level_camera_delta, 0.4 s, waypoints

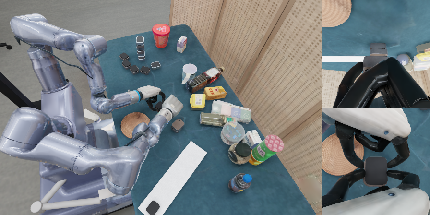R 7 787 498, -46 81 37, 63 0 78, 39, tips 9 94 120, -3 127 144, -13 80 91, -31 83 85, -46 81 73. L -11 804 510, 54 73 -42, 62 0 78, 46, tips 13 93 120, 31 131 139, 33 73 86, 42 80 64, 57 79 56. Camera 907, 0 85 53, 100 0 0

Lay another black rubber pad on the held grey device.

R499494500500500500513t500499501i500502500 L500500500500500500480t500500500i500500500
